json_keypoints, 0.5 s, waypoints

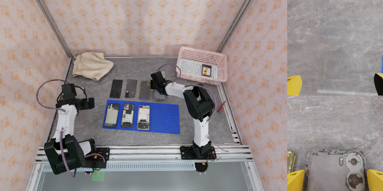R 463 -110 39, 69 -7 -72, -4 -100 7, 73. L 270 365 110, 49 4 -87, 9 -100 0, 86. Camera -166 27 945, 50 -2 -86, -1 -100 2
{"right": {"points": [380.6, -101.3, 125.2, 465.1, -63.7, 35.7, 461.6, -156.6, 41.8]}, "left": {"points": [211.4, 360.5, 214.4, 274.2, 312.5, 109.8, 265.2, 417.6, 109.4]}}

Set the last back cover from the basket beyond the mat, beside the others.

{"right": {"points": [379.1, -99.1, 119.5, 468.0, -72.3, 34.4, 462.8, -148.1, 39.1]}, "left": {"points": [211.0, 360.3, 215.1, 273.4, 312.4, 110.3, 264.5, 417.0, 109.9]}}
